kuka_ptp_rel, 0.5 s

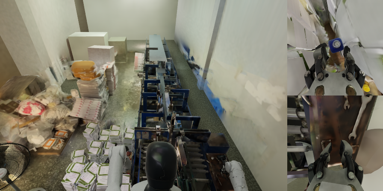R joints -77 -9 79 -74 -17 -14 56, 407 -642 298, 40 -9 -91, 2 -99 11, 25. L joints 159 85 -97 -88 -154 12 44, 451 401 229, 30 66 -69, 93 -35 6, 51. Camera -373 61 1634, 83 2 -55, 3 -100 0

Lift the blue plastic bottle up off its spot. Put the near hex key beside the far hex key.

R: PTP_REL {A1 -10.86, A2 14.98, A3 -5.16, A4 -7.28, A5 15.85, A6 2.57, A7 -8.12}
R: GRIP(24.2)
L: PTP_REL {A1 -0.09, A2 -0.04, A3 -0.11, A4 -0.16, A5 0.00, A6 -0.02, A7 0.08}
L: GRIP(51.8)
